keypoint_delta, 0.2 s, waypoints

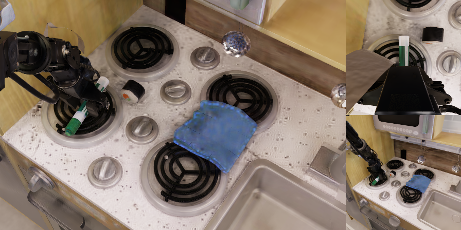R -141 619 451, 10 97 23, 91 0 -41, 27. Camera 659, 0 82 57, 100 0 0

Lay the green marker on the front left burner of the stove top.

R500495499480501510520501492
